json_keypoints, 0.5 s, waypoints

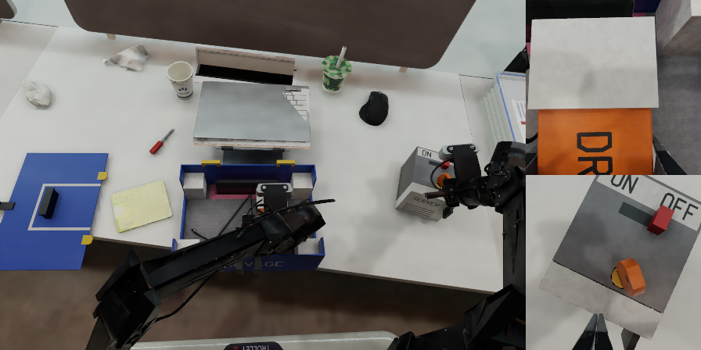R 349 -451 144, 45 0 -89, 7 -100 3, 0. L 313 -58 64, 52 0 -86, 0 -100 0, 76. Camera 4 8 850, 49 -5 -87, -4 -100 4
{"right": {"points": [294.8, -452.0, 251.3, 348.0, -441.5, 143.8, 349.3, -461.4, 144.3]}, "left": {"points": [251.4, -57.5, 167.2, 313.3, -106.1, 64.6, 313.4, -9.6, 64.3]}}

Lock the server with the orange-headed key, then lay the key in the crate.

{"right": {"points": [320.1, -470.1, 287.8, 356.4, -434.7, 176.5, 369.3, -479.9, 176.3]}, "left": {"points": [251.6, -58.6, 169.3, 312.2, -106.8, 65.8, 312.9, -10.8, 66.0]}}
